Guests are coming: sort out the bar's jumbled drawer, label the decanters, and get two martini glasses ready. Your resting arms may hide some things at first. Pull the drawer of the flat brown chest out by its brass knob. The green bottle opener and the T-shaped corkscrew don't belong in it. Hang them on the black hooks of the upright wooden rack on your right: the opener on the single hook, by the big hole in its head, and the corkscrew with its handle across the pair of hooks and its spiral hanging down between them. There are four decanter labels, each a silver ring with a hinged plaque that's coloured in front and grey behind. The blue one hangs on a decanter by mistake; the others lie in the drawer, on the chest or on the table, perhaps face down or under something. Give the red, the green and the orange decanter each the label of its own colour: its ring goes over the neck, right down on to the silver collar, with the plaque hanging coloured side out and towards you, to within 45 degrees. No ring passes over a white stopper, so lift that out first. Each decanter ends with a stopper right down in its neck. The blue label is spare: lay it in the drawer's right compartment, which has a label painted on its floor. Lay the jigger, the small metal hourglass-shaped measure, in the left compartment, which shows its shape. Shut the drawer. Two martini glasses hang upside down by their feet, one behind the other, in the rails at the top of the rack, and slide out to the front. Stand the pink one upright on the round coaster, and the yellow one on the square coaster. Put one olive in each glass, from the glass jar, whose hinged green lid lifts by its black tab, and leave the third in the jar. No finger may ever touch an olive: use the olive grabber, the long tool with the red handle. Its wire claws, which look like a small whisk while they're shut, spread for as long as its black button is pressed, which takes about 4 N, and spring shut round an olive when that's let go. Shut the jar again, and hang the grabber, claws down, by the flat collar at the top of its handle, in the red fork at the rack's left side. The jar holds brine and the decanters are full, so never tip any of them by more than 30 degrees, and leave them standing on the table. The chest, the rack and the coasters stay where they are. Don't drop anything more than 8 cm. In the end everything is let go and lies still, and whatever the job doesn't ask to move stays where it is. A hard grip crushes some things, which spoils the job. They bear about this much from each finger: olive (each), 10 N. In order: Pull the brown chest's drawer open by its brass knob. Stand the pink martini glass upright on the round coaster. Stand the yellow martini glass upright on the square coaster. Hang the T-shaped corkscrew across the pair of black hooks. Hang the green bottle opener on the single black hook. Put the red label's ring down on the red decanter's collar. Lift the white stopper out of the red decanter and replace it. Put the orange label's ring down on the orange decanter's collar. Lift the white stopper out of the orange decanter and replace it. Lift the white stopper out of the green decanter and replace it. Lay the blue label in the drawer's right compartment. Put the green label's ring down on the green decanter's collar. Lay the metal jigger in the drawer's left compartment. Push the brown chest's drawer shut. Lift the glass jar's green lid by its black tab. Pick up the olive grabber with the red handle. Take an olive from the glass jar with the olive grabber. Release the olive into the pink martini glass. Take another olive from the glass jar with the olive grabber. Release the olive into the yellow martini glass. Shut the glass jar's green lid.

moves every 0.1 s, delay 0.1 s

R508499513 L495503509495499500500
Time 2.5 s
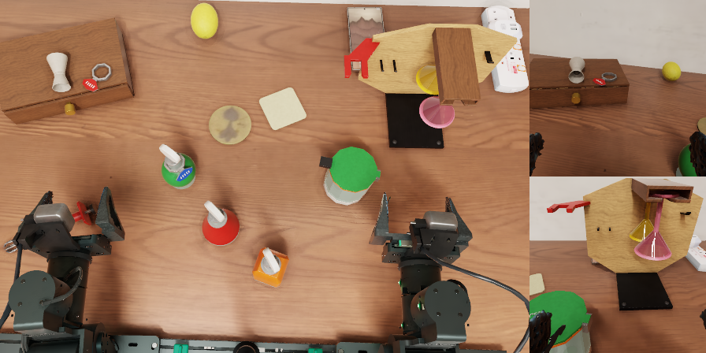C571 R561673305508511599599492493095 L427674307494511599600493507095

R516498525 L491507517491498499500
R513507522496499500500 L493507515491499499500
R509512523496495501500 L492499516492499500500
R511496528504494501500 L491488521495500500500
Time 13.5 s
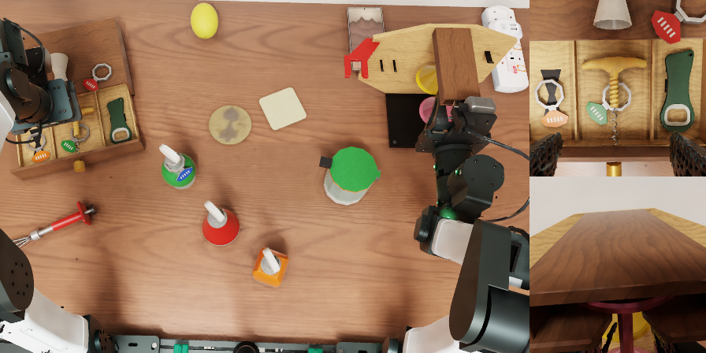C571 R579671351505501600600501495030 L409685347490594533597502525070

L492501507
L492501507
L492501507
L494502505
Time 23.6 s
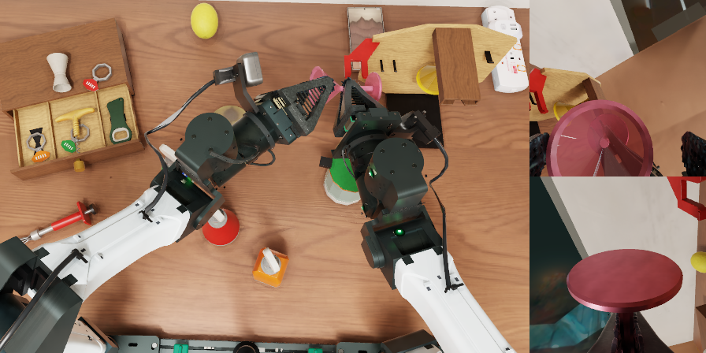C571 R531649342482511598478596485008 L521642337577494563527413459085

L507509505
L507510505
L505509503
L503505502
hold
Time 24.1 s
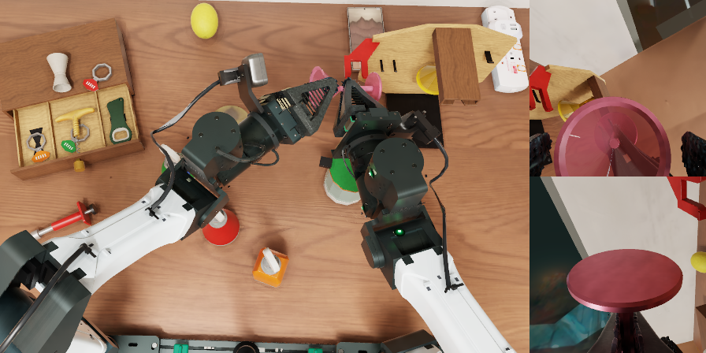C571 R531649342482511598478596485008 L523644338577496563529413460085

hold
hold
hold
L500501500500500500460
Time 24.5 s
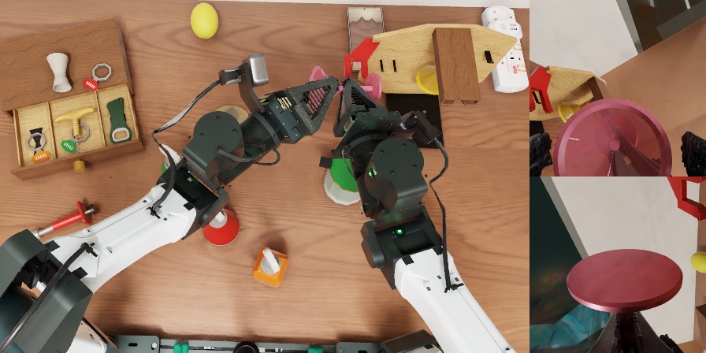C571 R531649342482511598478596485008 L523644338577496564529413459085

L500500500500500500460
L500500500500500500460
L500500500500500500460
L500500500500500500460
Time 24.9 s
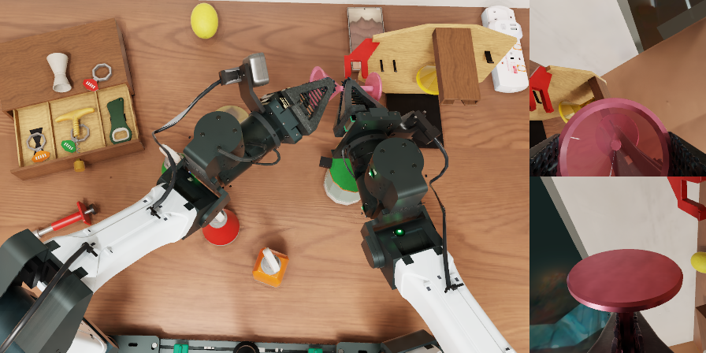C571 R531649342482511598478596485008 L523644338577496564529413460064

L500500500500500500460
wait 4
R500501500500500500523
R500501500500500500523
R500501500500500500516
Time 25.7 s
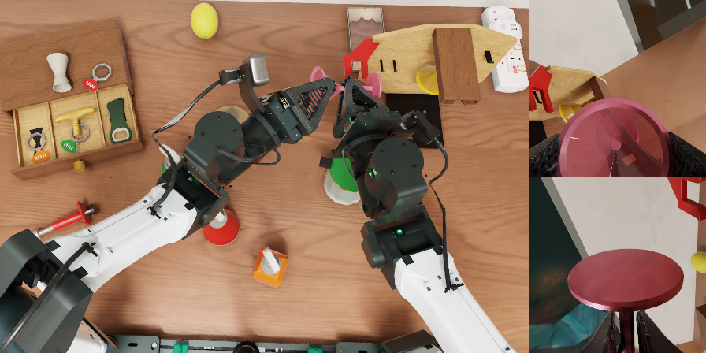C571 R531649342482511598478596485021 L523645339577496564529413460064

hold
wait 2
R502499488
R505498476
R509501466499501497500 L494504503499500505490
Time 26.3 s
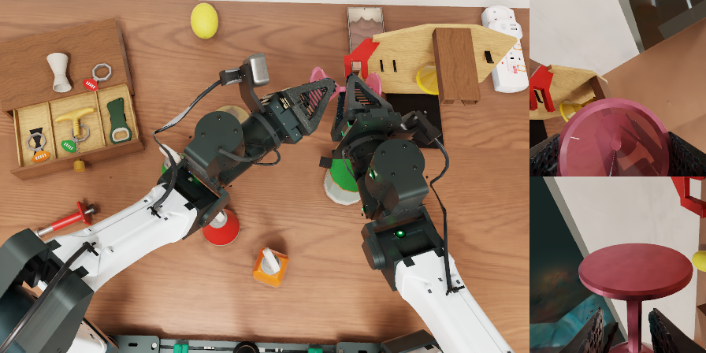C571 R531647340481509598477596487029 L523645339577496564529413460064

R513510463497503495500 L488511506498500510490
R514519478494506488500 L480514509499501516490
R515526494492508483500 L475508511502501518490
R516531507490510478500 L472501511504502519490
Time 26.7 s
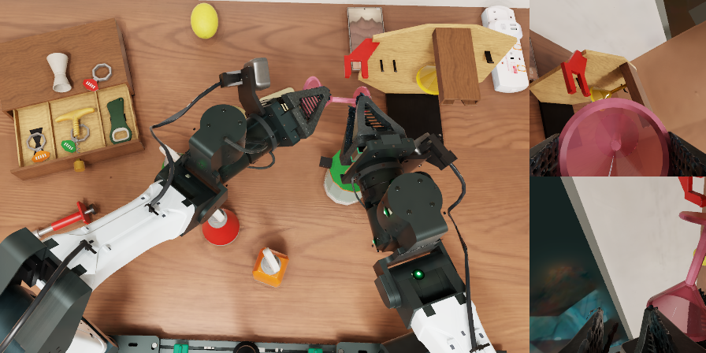C571 R533643330482508598480597489029 L522654340576511564540415466064

R517528511490510476500 L474494509506504519490
R517520513492511475500 L475492509506505519490
R517514513493511475500 L475494509506505519490
R518515513493511474500 L475496510506504520490
